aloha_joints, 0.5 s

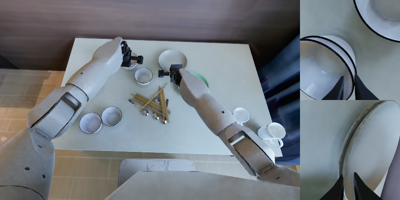R joints -21 -15 38 68 59 -27 35, 694 -98 48, 66 1 -75, 75 2 66, 13. L joints 42 25 -52 -56 -39 14 61, 723 195 78, 24 -3 -97, -96 12 -24, 15. Torso joints -442. Base. Head 0 67. Camera 159 60 841, 39 -1 -92, 1 -100 1
[0.726, 0.429, -0.909, -0.980, -0.685, 0.253, 1.068, 0.16, -0.374, -0.263, 0.671, 1.187, 1.037, -0.466, 0.613, 0.15, -0.442, 0.000, 0.000, 0.000, 0.000, 1.162]

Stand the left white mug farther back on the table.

[0.725, 0.430, -0.909, -1.000, -0.685, 0.257, 1.075, 0.18, -0.356, -0.280, 0.671, 1.258, 1.037, -0.486, 0.651, 0.16, -0.442, 0.000, 0.000, 0.000, 0.000, 1.164]
